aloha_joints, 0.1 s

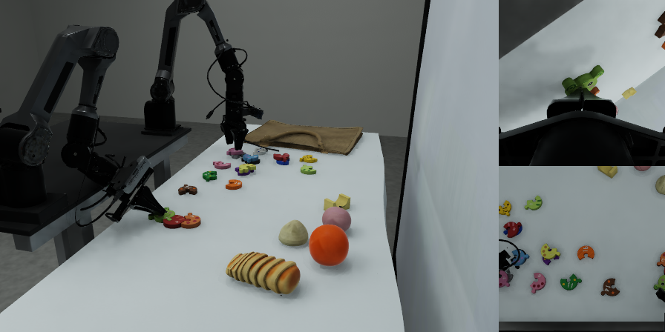R joints 78 134 -14 54 -66 69, 185 -121 23, 75 22 -62, 21 81 55, 0. L joints 17 105 -32 1 24 -26, 213 366 45, -2 0 -100, -66 75 1, 62. Camera 627 -930 459, -25 91 -34, 96 27 0
[0.293, 1.830, -0.567, 0.021, 0.412, -0.450, 0.62, 1.354, 2.332, -0.240, 0.935, -1.149, 1.209, 0.00]

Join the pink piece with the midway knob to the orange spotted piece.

[0.290, 1.833, -0.564, 0.044, 0.392, -0.471, 0.62, 1.346, 2.321, -0.246, 0.931, -1.112, 1.195, 0.00]
